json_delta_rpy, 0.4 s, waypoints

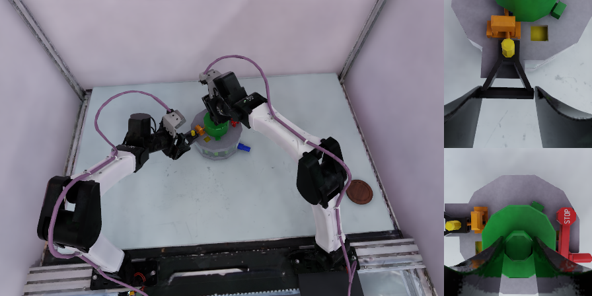R 468 -1 168, 60 42 -68, 56 -83 -1, 28. L 405 119 111, 51 -70 -50, -81 -59 0, 55. Camera -91 5 923, 49 -2 -87, -7 -100 -1

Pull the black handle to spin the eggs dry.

{"right": {"position": {"x": -19.3, "y": -8.5, "z": -21.0}, "rotation": {"roll": -3.1, "pitch": 5.5, "yaw": -0.2}, "grip": 0.19}, "left": {"position": {"x": 6.7, "y": 0.5, "z": 0.6}, "rotation": {"roll": -0.1, "pitch": -0.3, "yaw": 0.7}, "grip": 0.52}}
